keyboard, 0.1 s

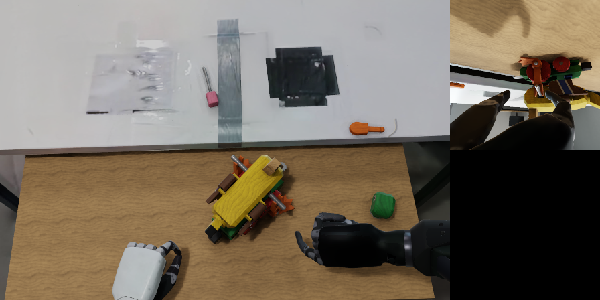R 162 851 242, -34 64 69, -89 3 -46, 53, tips 0 95 172, 1 164 187, -13 98 116, -31 103 119, -51 105 116. L -83 915 208, 73 51 46, -4 -64 77, 0, tips 37 100 170, 37 123 179, 37 94 119, 53 96 115, 70 102 112. Camera 905, 0 91 42, 100 0 0

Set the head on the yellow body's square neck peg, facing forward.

R> d13 r2 w2 k2 e3 z6
